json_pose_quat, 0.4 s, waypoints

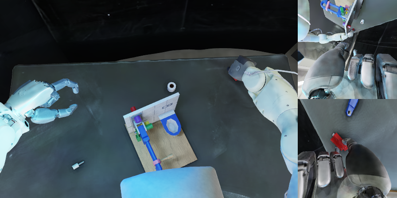R 621 -363 17, 27 -42 -87, -87 -50 -3, 22, tips -40 -81 196, -39 -111 197, -20 -77 98, -1 -80 91, 17 -86 81. L 437 244 334, 9 -72 -69, 97 -9 22, 30, tips -47 79 196, -45 116 196, -20 75 101, 1 78 94, 18 84 83. Camera 176 51 1037, 33 -2 -94, -6 -100 0
{"right": {"position": [0.621, -0.363, 0.017], "rotation": [0.117, 0.834, -0.487, 0.231], "gripper": 0.022, "thumb": [-0.040, -0.081, 0.196], "index": [-0.039, -0.111, 0.197], "middle": [-0.020, -0.077, 0.098], "ring": [-0.001, -0.080, 0.091], "little": [0.017, -0.086, 0.081]}, "left": {"position": [0.437, 0.244, 0.334], "rotation": [0.334, 0.708, 0.585, -0.213], "gripper": 0.030, "thumb": [-0.047, 0.079, 0.196], "index": [-0.045, 0.116, 0.196], "middle": [-0.020, 0.075, 0.101], "ring": [0.001, 0.078, 0.094], "little": [0.018, 0.084, 0.083]}}

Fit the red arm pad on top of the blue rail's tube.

{"right": {"position": [0.622, -0.366, 0.052], "rotation": [0.117, 0.832, -0.489, 0.235], "gripper": 0.000, "index": [-0.038, -0.111, 0.197]}, "left": {"rotation": [0.335, 0.708, 0.585, -0.213], "gripper": 0.032, "thumb": [-0.046, 0.079, 0.196], "ring": [0.000, 0.078, 0.094]}}
